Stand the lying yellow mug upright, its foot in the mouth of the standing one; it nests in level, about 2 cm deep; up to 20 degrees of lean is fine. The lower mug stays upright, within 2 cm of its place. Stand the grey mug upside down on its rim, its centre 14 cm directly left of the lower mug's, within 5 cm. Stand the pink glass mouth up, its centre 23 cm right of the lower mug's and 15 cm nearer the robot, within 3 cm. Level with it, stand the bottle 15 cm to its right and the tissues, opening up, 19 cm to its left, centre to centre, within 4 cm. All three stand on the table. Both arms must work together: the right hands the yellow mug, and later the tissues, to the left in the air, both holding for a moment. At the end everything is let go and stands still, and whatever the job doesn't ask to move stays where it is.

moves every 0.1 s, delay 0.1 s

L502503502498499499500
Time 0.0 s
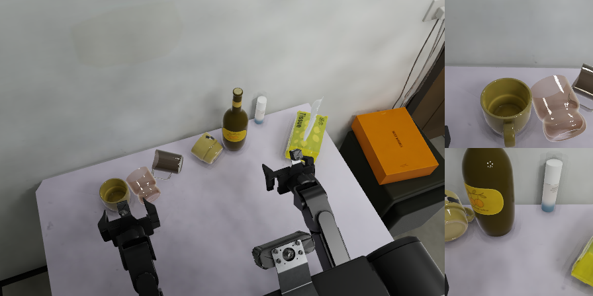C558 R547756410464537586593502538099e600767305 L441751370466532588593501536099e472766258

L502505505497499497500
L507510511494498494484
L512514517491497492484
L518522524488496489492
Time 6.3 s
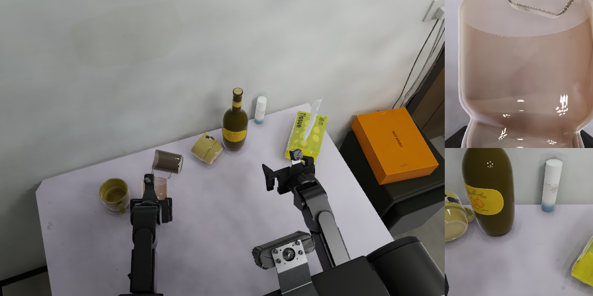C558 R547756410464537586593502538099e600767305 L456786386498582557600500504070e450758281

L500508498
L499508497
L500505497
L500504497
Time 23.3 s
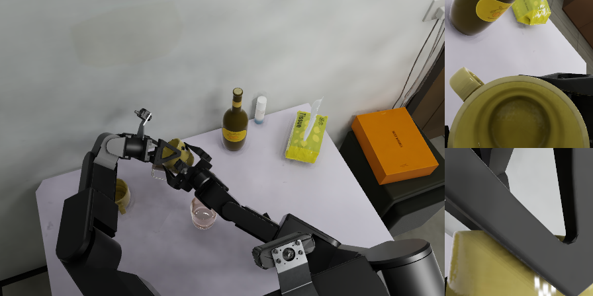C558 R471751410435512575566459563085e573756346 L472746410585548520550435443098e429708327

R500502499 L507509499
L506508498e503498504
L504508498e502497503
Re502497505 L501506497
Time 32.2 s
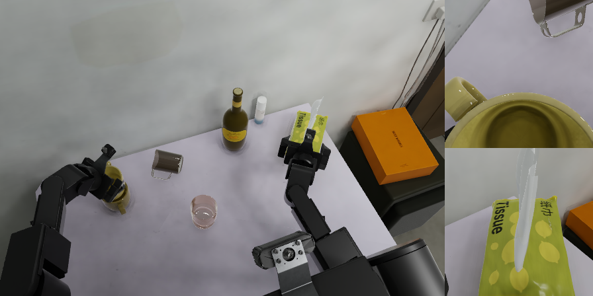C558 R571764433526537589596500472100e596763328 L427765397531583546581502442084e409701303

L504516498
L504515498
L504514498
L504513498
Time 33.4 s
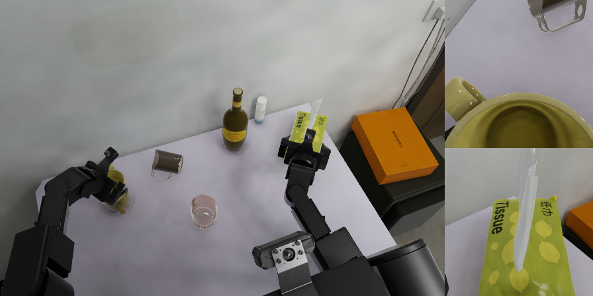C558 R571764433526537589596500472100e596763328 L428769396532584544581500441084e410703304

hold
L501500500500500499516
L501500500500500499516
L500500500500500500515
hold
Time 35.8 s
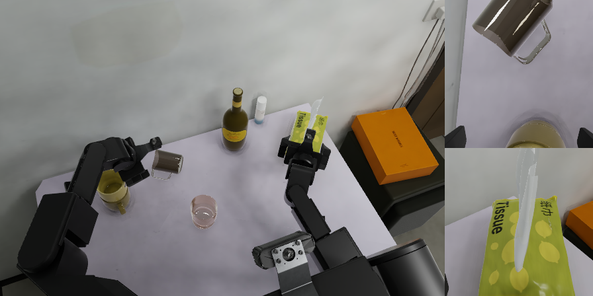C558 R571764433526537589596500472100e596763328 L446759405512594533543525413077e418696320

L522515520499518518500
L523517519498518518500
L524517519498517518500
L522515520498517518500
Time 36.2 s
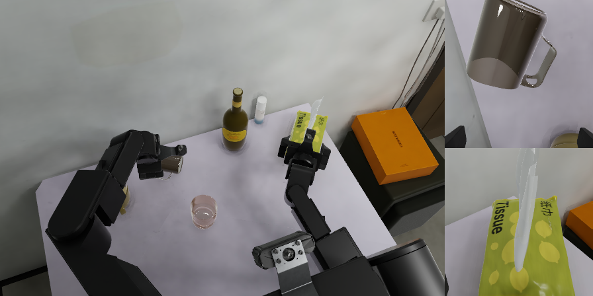C558 R571764433526537589596500472100e596763328 L455766413495595531511531405077e431693334

L518513517498515515500
L514510515499512514500
L505506509499508510500
L502504506499504507500
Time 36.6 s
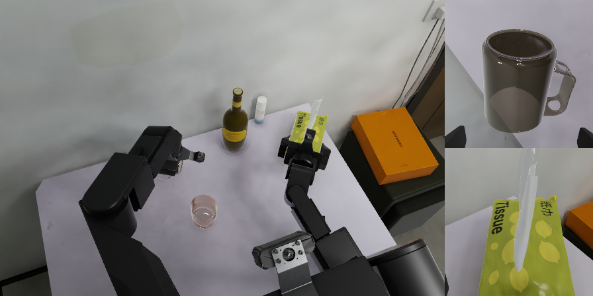C558 R571764433526537589596500472100e596763328 L464772419484594531484529406077e445692344

L496500504500501504500
L497498503
L496497502
L496497502
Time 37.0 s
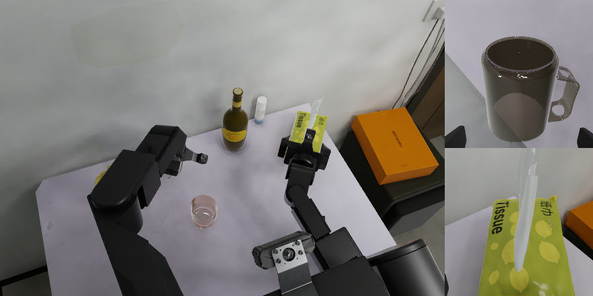C558 R571764433526537589596500472100e596763328 L465773420481593531481527406077e448691346

L497498501
L497498501
L497498501
L498499501
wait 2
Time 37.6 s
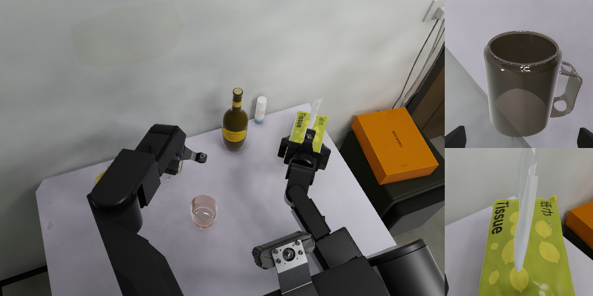C558 R571764433526537589596500472100e596763328 L464772420480593531481528406077e448691346

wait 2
L500503501
L499507502501501501500
L498514504
L500522505500501501500
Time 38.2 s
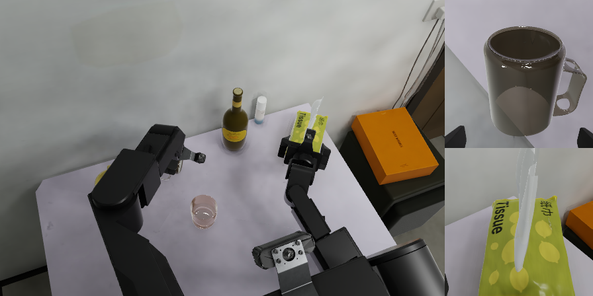C558 R571764433526537589596500472100e596763328 L463773421479592532480528406077e448691346

L499526504
L499528501
L496522500
L495517501
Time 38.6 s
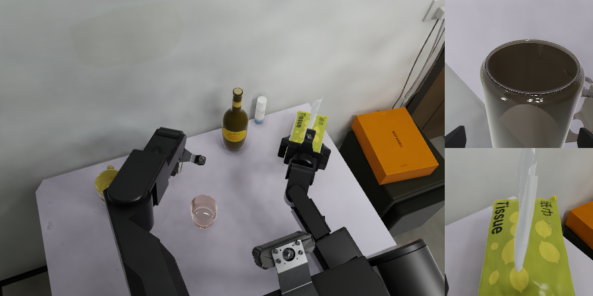C558 R571764433526537589596500472100e596763328 L463780424479592533478529407077e455693349

L496515501
L498515500
L499515499
L498515499
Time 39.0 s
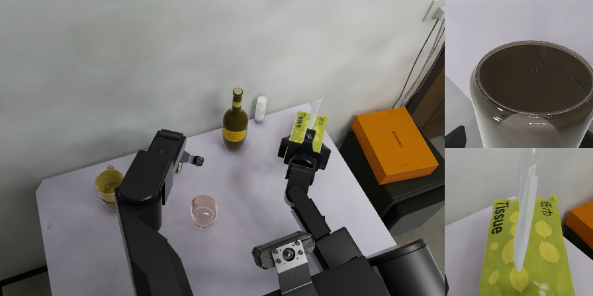C558 R571764433526537589596500472100e596763328 L461784426479592533479529407077e461696350

L499512499
L500510498
L500508498
L501507497
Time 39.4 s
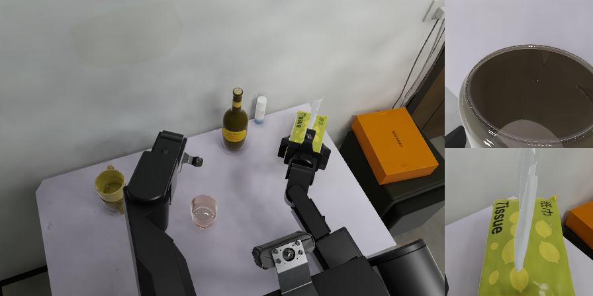C558 R571764433526537589596500472100e596763328 L460787426479592533479529407077e464697351

L502506496
L503506496
L504506496
L504506496
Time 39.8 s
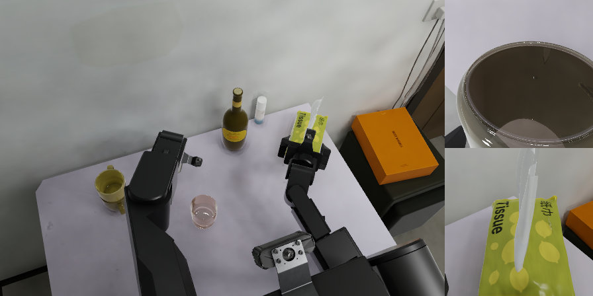C558 R571764433526537589596500472100e596763328 L460787426478592533479528406077e465697351

L503505497500501500460
L501503499500501500460
L501501499500500499460
L500501499500500500460
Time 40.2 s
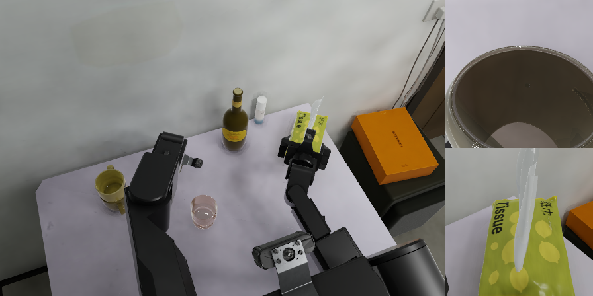C558 R571764433526537589596500472100e596763328 L460788426478592533479528406067e465698351

L500501499500500500460
hold
hold
L500498499
L500496498
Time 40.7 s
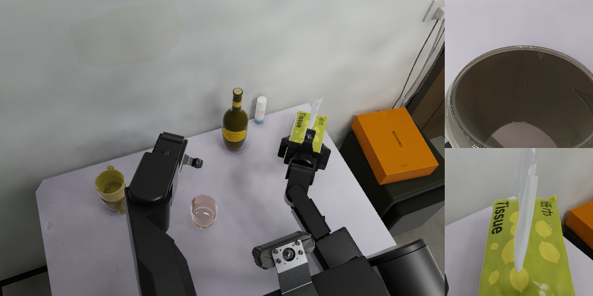C558 R571764433526537589596500472100e596763328 L460788426477592533479528407067e464698351

L500489499
L500481500
L498469500502498498490
L496458501504495498490
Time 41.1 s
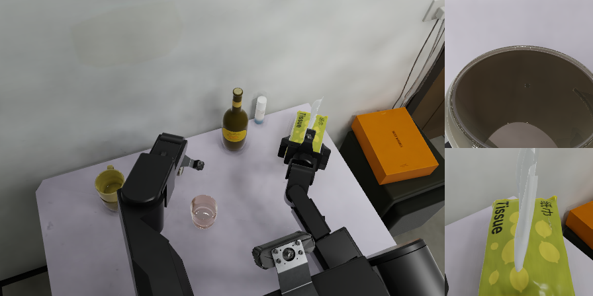C558 R571764433526537589596500472100e596763328 L461786423478592531480527406067e459697349

L492448499506491495490
L492445496508487493490
L489440492510484491490e447502468
L488437490511482490490e451507465
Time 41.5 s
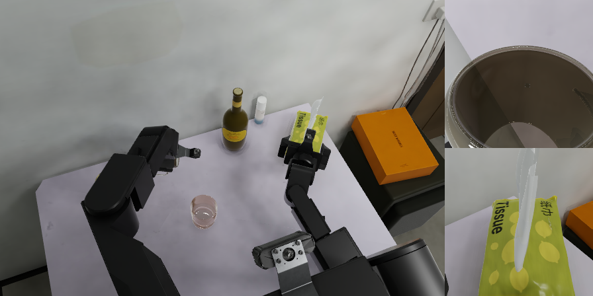C558 R571764433526537589596500472100e596763328 L458772420477592532495532405067e445693344

L487446484511481486490
L483457479511483487490
L473470470512484486490
L467477465513484485490
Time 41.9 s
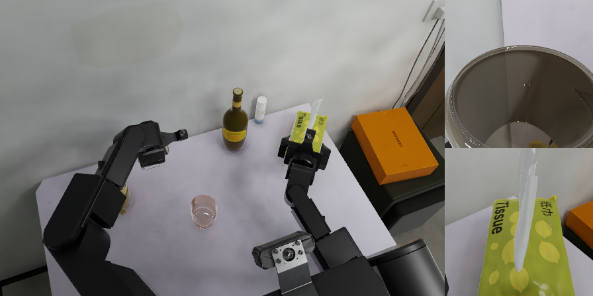C558 R571764433526537589596500472100e596763328 L451750413483590540531543416067e424697326

L461487458513485485490
L460492457514486485490
L460493455514485484490
L459492455514485484490e479513426
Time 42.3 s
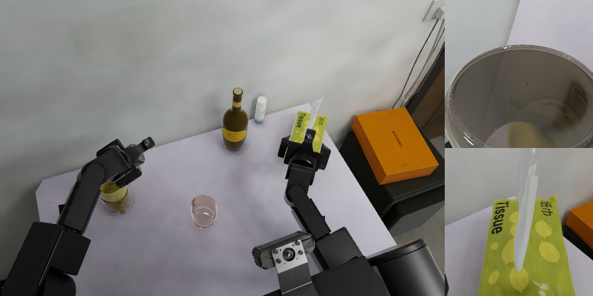C558 R571764433526537589596500472100e596763328 L435746397493584554560546435067e409703300

L460495459514486485490e486510431
L460499463513486484490
L461510473513489483490
L459519482514490483490
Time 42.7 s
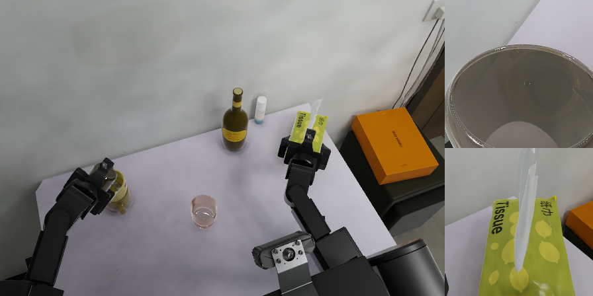C558 R571764433526537589596500472100e596763328 L422746383500574567580540456067e404707275

L459536493514490482490
L454549500513490482490
L453556504512490481490
L457557509513490479490
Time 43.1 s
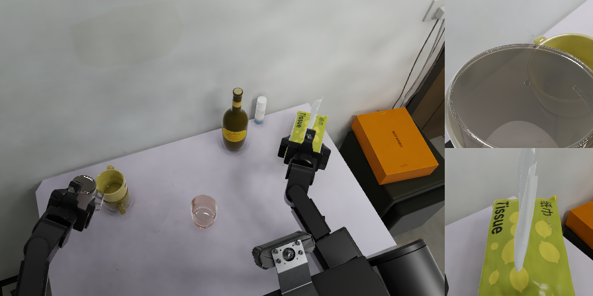C558 R571764433526537589596500472100e596763328 L409757380513550585593523472067e405712265

L463553508510492481490
L463548505507491485490
L468532504505492491490e512516526
L477520505502494495490
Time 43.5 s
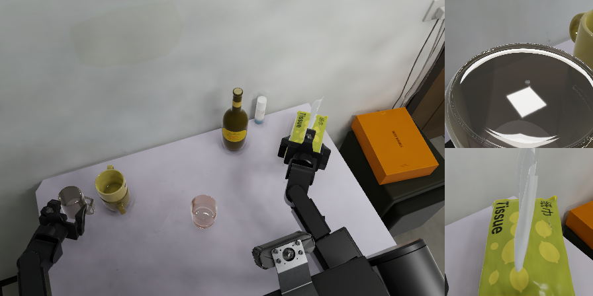C558 R571764433526537589596500472100e596763328 L399775382518531593598503480067e410721273

L487509505502496497490
L491501505
L495498505
L498498505
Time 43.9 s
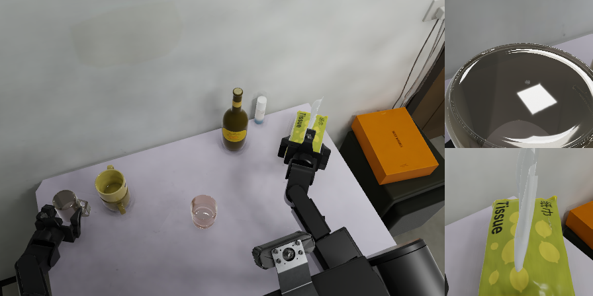C558 R571764433526537589596500472100e596763328 L395779382516529594599500484067e412724277

L497498505
L498498505
L499498505
L500500503
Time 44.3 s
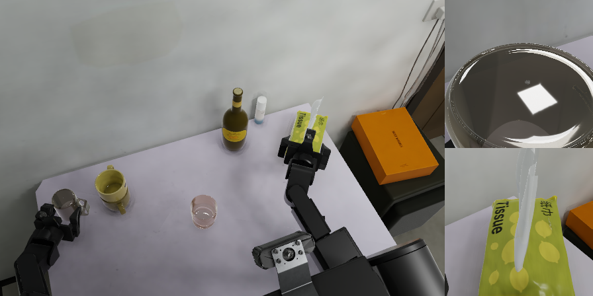C558 R571764433526537589596500472100e596763328 L394778383515529595599500484067e412724278

hold
hold
hold
hold
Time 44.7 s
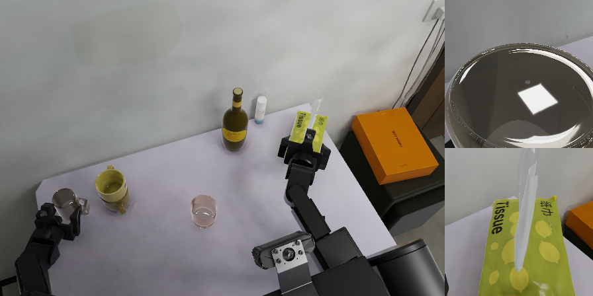C558 R571764433526537589596500472100e596763328 L394778383515529595599500484067e412724279

R500503502 L500502500
R501506504 L500504499
R503514510 L499510498499500501490
R505519514 L500516497498500502490
R506522515 L499517497
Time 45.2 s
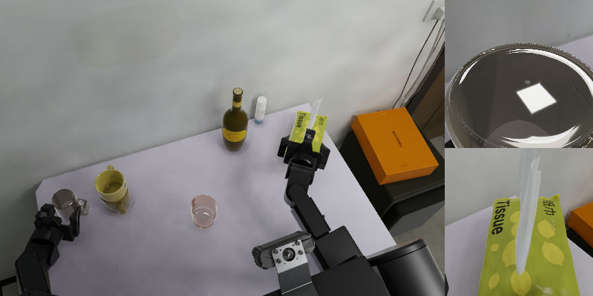C558 R571766434526536589596500472100e595763329 L394779383515528595599501484067e412724279

R506522514 L501517497498500501490
R505520510 L500514498
R504517507 L501511499
R502515504 L501508499
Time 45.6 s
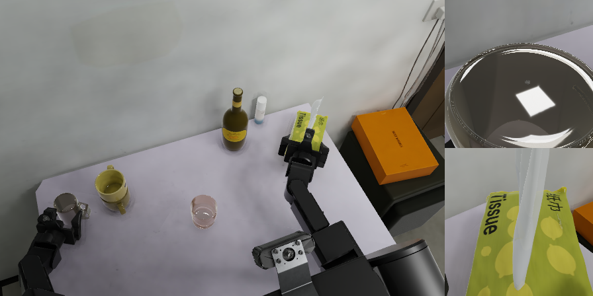C558 R573774440526537589596500472100e594762332 L393785383514530595599502485067e413725282

R501514503 L501506500
R500512502 L501504499
R500515501 L502504500
R500515499 L502503500499501500522
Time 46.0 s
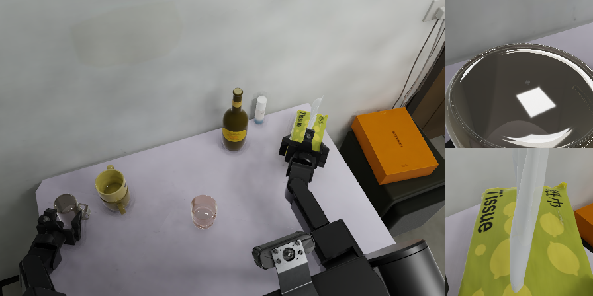C558 R574777443527535590596499472100e594762333 L393786383513530595599503485067e414725283

R500515498497500500500 L502503499499501500522
R499513497497500500500 L502502499500500501519
R499512497497500501500 L502503499
R499511496497500501500 L503499496
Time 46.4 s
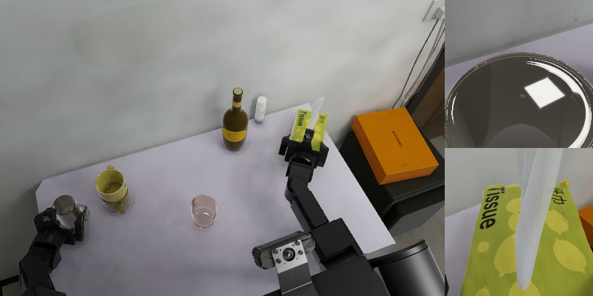C558 R574778443527534590596499472100e594762333 L393786383513530595599503486086e414725283

R499510496 L502497493
R500509496 L501486488
R499509497 L495475483
R500509497498501500460 L492463479501501501500
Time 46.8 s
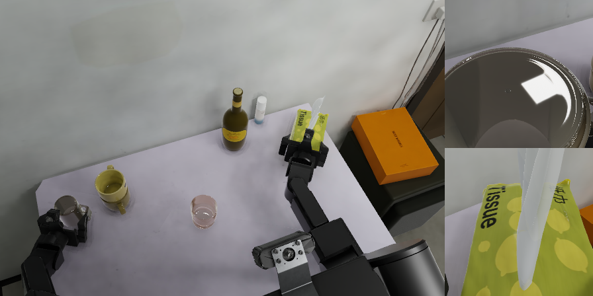C558 R574778443526535590596499472100e594762333 L395785381514532594599501485086e413725279

R500509497498501500460 L495458479502502501500
R497505497499500501460 L509457484502508502513
R498499499500500501460 L520458487502512503513
R501497499501500500460 L535456495502518503508
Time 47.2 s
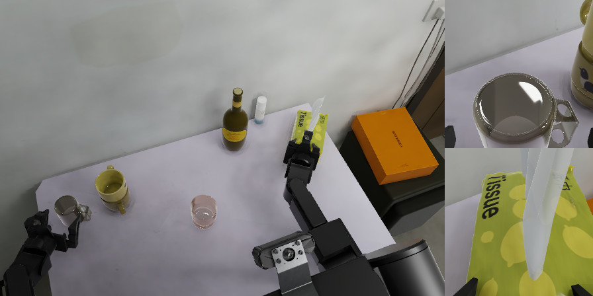C558 R574781443527537589596499472052e593762333 L394774374517533593598502481091e409720268

R500498499501500500464 L546458498501523503500
R500499499500500500469 L551459503501526504500
R500499500500500500470 L554460505500527504500
R500496499500500500470 L555465504499527504500e498493517
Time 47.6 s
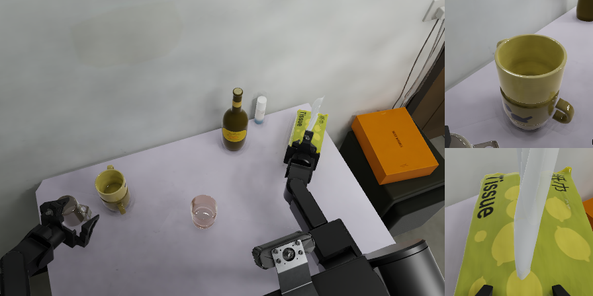C558 R574781443527537589596499472031e593762333 L411760372544533583588504452098e406713266

R499494499 L557468503499527503500e500496521
R500489497 L562470507500526501500
R500483496 L566467509500527501500
R499474493502499499490 L565471506499527502500
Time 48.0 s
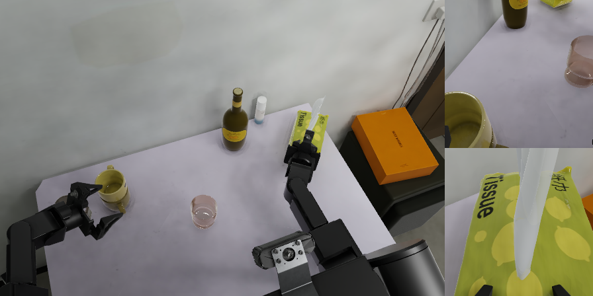C558 R574780441527540588596500471031e593762332 L436748373573540556559504420098e405710277

R494466493503497499490 L563472504498527502500
R490458490505492499490 L556476503498524501500
R487455488506488499490 L548480503499521502500
R481456479506482499490 L532487502499514501500
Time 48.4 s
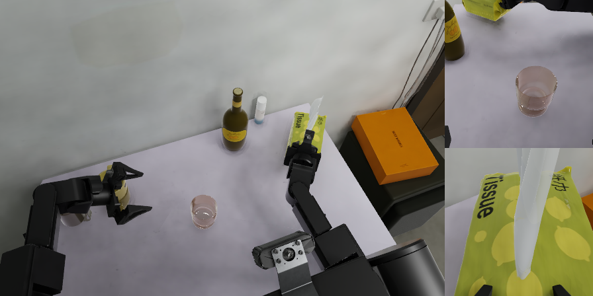C558 R571772436521542588597500477031e597763329 L459738374587543525527501404098e407705293

R475457473506478500490 L521492502499509501500
R472456468506475501490 L509496500499504500500e500488509
R471455467506474501490 L502500501e498490503
R470456467506474501490 L498501500
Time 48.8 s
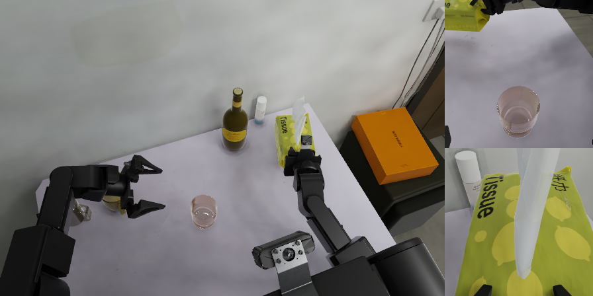C558 R560762424491541591600501509032e610761323 L468734374589543513514500401098e409701301

R470458468505474501490 L498500500
R468466470505473501490 L498500500
R468471473505473501490e523487507 L498499500
R467482476504474500490e518488511 L498499500e497491499
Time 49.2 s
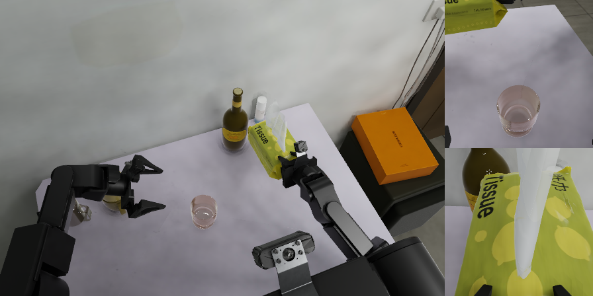C558 R547751410456539581588502547032e622756322 L468735374589544513514500401098e409700301

R467487479504475501490 L498499500e497490499
R467491480504474499490 L496500498
R466492483504474499490 L498500499
R465491487504475500490
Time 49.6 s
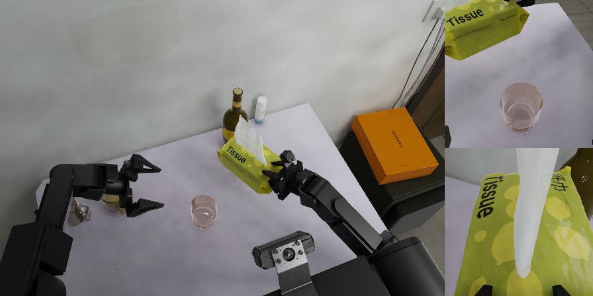C558 R532749398428537558563503577031e628752327 L467735374588545514515501401098e408698302

R466494487503475499490
R466496486503475499490 Le498491500
R467495487503475500490 Le498489500
R467497487502475500490 L499500498
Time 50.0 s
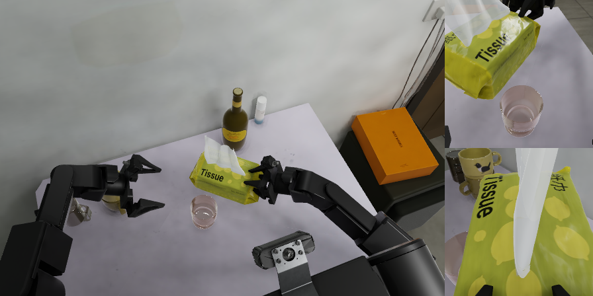C558 R517748389410536526529501596031e627747340 L467735374589543514516500401098e408697302

R467497488503476499490 L502497500
R470497491502479499490 L502499500
R472496492501482500490
R479497496501488500490
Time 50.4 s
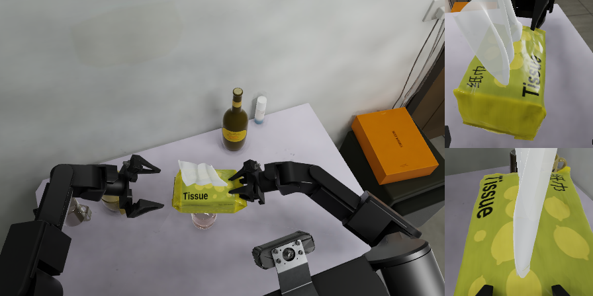C558 R506749381407537495495500600030e620743353 L467735374589544514515500401098e408695302

R486497500501493500490 Le498489501
R493496502501497501490 Le498490501
R496494503 L498500498
R497494503
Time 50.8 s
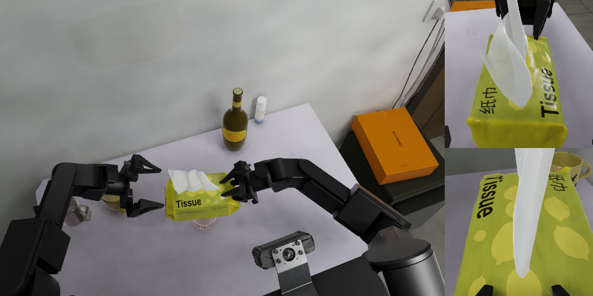C558 R502750379408537486486501599030e615742357 L467735374588544514515500401098e407693303

R497494503
R497494503
R497494503
R498495503
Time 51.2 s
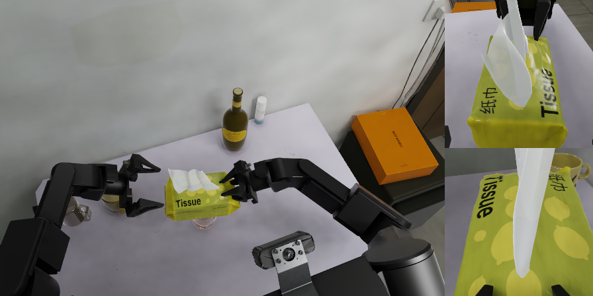C558 R501749380408537486486500599030e615741357 L467734374589544514516501401098e407693302

R499497502
hold
hold
hold
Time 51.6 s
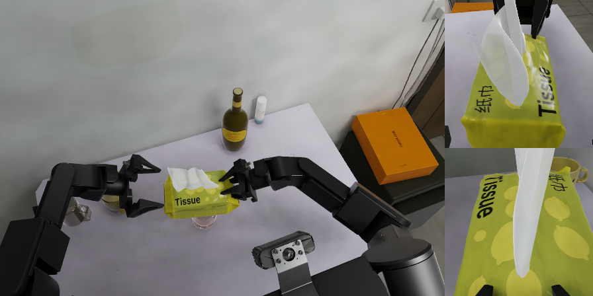C558 R501748380408536487485499599030e615741358 L467734374589544514515500401098e407693302

hold
L503503501
L506505502
L512511503
L519517503
L526519502
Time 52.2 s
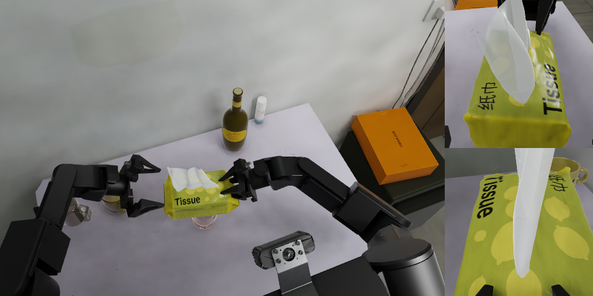C558 R501748380408536487485499599030e615741358 L467737375588545516518501402098e407694302

L529517504499502500500e509508514
L525514503e508505513
L521512501
L518507503
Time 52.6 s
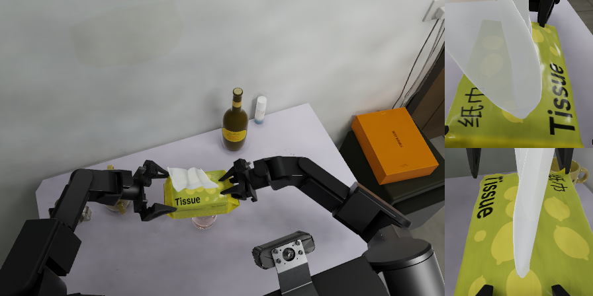C558 R501748380408536487485499599030e615741358 L474744376587546516518500402098e409697305

L517509502
L517510501
L516509501
L514506501
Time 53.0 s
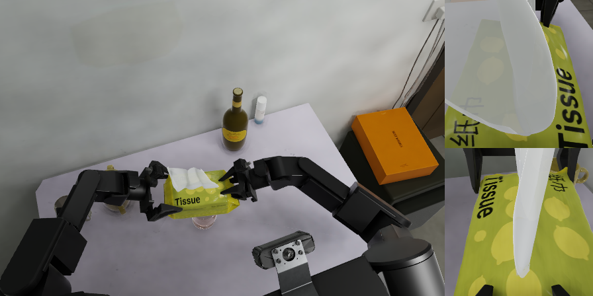C558 R501748380408536487485499599030e615741358 L477746377587546516518500402098e411699307

L513504501
L510502501
L509502500
L508501500
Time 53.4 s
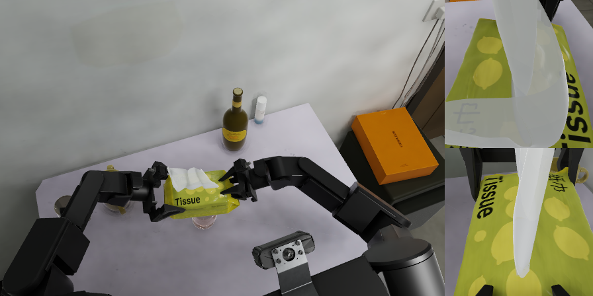C558 R501748380408536487485499599030e615741358 L479748377588546515517500402098e411700307

L508501500
L508501501
L508501501
L506501501500501499460
L502500500500501499460
L500500501500500500460
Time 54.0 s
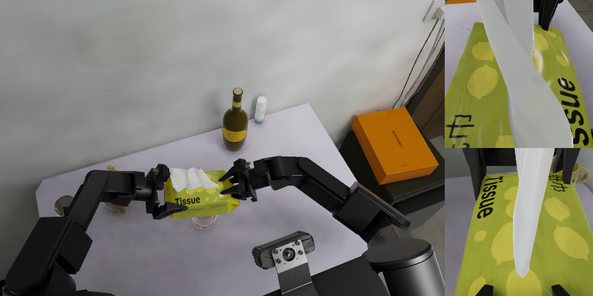C558 R501748380408536487485499599030e615741358 L481748377588545514516500401085e412701308

L500500501500500500460
L501499500500500499460
L501499500500500499460
L501499500500500500460
